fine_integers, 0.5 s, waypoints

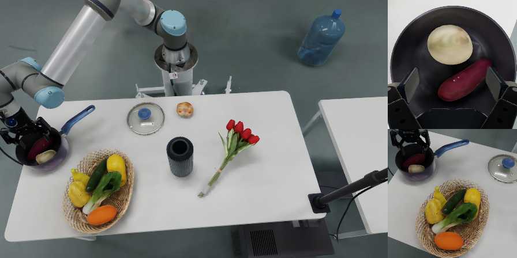R 735 -239 97, 21 22 -95, 71 -70 -1, 88. Camera 855 470 960, -44 -18 -88, -40 91 1
73493,-23871,9731,-27589,-11475,-4240,8760

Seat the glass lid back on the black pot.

64618,-7664,10241,-27331,-12833,-2372,8734
